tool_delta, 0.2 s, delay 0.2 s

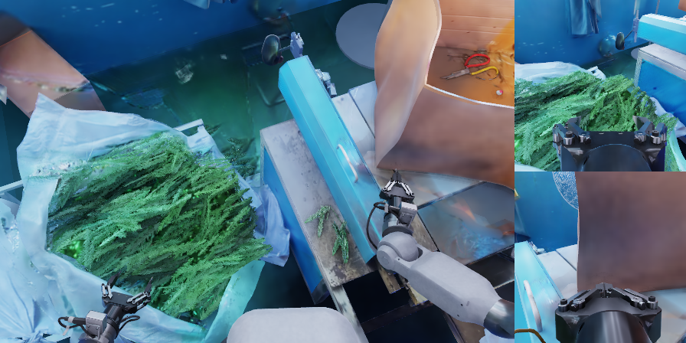R 409 1157 536, 21 35 92, 98 0 -22, 0. L -339 1193 234, 16 58 80, 98 2 -21, 88. Camera 1213, 0 91 42, 100 0 0

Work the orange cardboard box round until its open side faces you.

R521475549496500501500
